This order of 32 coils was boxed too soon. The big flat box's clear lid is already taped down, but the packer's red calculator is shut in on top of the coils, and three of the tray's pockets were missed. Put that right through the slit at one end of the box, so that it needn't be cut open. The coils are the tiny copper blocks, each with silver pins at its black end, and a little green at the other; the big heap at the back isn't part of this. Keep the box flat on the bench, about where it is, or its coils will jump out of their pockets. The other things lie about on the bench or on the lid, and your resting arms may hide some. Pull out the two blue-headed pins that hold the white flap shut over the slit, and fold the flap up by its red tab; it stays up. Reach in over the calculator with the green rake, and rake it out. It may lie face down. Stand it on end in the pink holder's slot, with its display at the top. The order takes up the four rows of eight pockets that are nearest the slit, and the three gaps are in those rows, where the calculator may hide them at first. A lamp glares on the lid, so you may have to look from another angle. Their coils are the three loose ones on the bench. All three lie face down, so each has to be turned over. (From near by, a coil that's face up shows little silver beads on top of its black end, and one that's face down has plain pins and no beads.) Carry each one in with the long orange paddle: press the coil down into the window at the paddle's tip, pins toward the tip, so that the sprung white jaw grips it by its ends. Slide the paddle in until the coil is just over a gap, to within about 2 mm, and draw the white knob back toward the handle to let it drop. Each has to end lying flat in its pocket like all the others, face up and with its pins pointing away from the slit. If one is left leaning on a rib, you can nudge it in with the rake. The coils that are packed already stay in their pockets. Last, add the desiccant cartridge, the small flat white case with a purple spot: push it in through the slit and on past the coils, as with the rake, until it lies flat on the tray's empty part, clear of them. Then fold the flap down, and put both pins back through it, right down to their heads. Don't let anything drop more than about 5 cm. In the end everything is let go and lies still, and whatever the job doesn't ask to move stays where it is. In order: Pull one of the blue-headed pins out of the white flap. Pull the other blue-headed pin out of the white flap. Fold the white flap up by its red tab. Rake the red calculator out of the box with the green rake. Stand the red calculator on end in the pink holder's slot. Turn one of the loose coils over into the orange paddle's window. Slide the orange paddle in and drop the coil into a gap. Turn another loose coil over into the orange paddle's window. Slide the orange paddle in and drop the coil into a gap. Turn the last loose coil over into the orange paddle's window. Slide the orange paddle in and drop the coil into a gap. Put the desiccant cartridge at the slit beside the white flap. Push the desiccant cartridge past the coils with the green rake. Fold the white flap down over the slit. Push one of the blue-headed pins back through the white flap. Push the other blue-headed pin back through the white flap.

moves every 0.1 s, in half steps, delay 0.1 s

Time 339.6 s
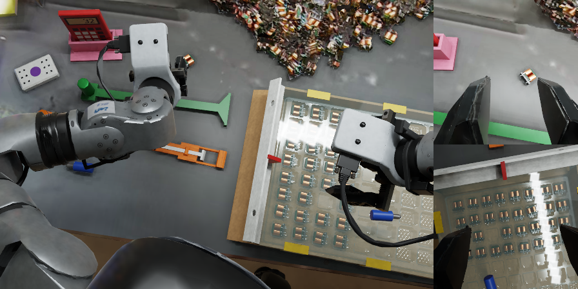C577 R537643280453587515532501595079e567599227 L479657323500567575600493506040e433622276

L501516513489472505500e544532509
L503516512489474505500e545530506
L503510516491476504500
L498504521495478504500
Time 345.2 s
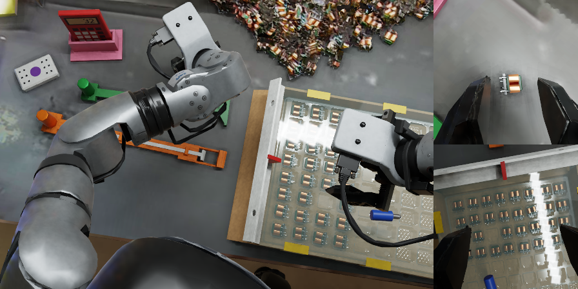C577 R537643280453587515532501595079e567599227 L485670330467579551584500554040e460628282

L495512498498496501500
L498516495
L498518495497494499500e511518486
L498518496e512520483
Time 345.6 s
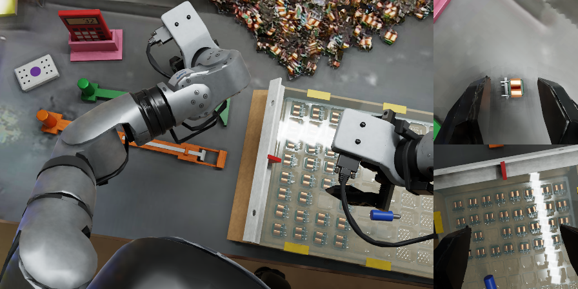C577 R537643280453587515532501595079e567599227 L485671330465579551583501556040e461629281

L497516497
L494512501499496503500
L498516496498496501500
L498518496
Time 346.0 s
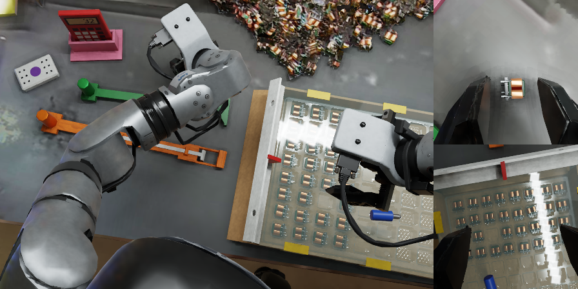C577 R537643280453587515532501595079e567599227 L484673330464579549582501558040e462631280

L499514498499496498500
L501512497
L501508497498498501474
L501504497500500500474e507508492
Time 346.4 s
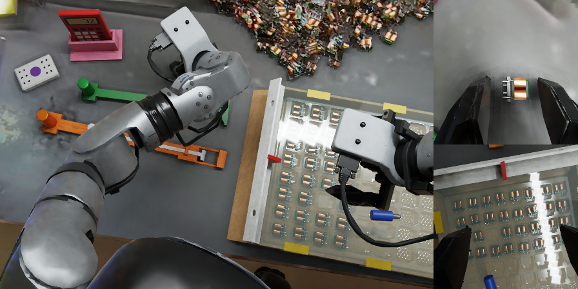C577 R537643280453587515532501595079e567599227 L484675330463580548580501560034e463631279

L503504497500500500486e506508493
L503504497500500500494
L501504497498500501494
L500504496498500501494
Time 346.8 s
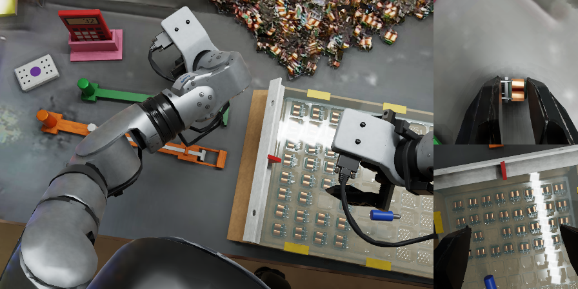C577 R537643280453587515532501595079e567599227 L484675330463579548580501560021e464632279

L503504497498502501504
L503504497
L503504497
L503504497
L503504497
L503502497
L503502497
L503502497
L503502497
L503502497
L503504497
L503504497
L503502497
R496496500507498506461 L503490497499510498500
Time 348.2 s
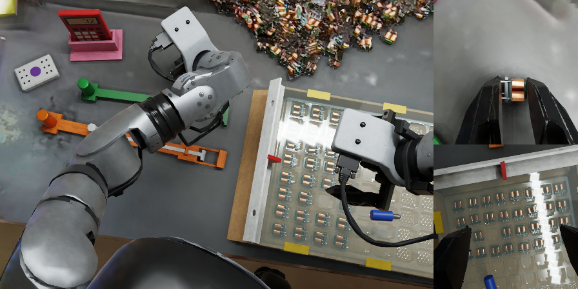C577 R537643280453587515532501595079e567599227 L484675330463579548580501560021e464632279

R489490501517494512461 L505480496499520498500
R485488500521494517475 L506472495499528498500
R483486501517494514493 L509482491497524499500
R482484504519492513500 L511482486500522491500
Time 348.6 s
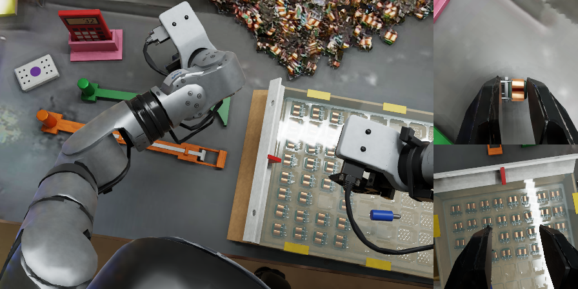C577 R537642280447583521531496595041e568601224 L484671330468579553586501551021e459631279

R481484502523492516500 L513482481501520484500
R478484501524492520500 L512478479504522480500e462516480
R477480504526492519500 L519476478505522478500e465518476
R477478504526492519500 L515472480507522477500
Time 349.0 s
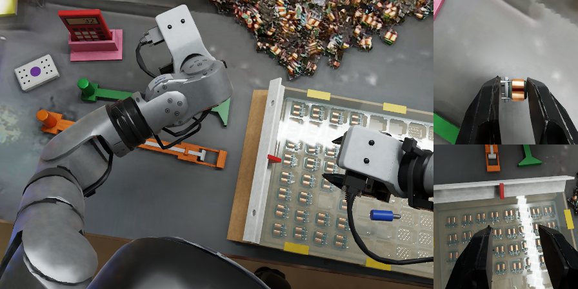C577 R534640280439574528528487595040e568603221 L485668327480580557592494540021e453632278

R479478503526492519500 L515468484511522475500
R478478501526492519500 L515472480508522474500
R479478503526492519500 L518474476506522475500
R481480502524492520500 L518472476506522475500
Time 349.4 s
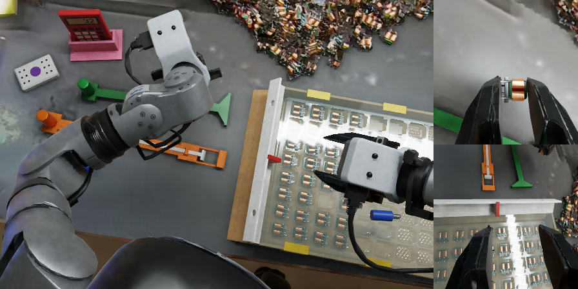C577 R531638281431563536526476593040e568606217 L487663325498577563594480527021e446634274

R481480502525492522500 L515472475506522475500e470510472
R479480503525492522500 L515474475506522475500e471510469
R479478503527492521500 L514472478508520474500
R481478502526492519500 L513470481509520476500
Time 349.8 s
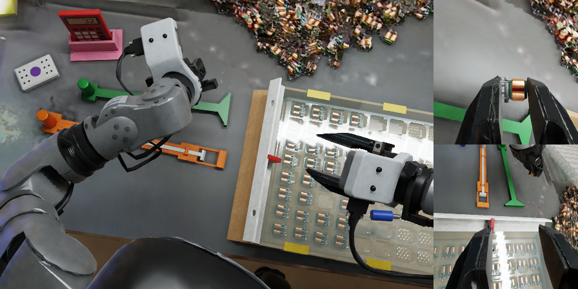C577 R527635281423549541525465590040e568610215 L489659321517574566593467513021e440634270

R482480499526492519500 L512472477506520475500
R482482499524492520500e486536498 L512472477506522475500
R483482501524494520500e484538499 L512472477506522475500
R483482501525494517500 L513472476507522477500e481506467
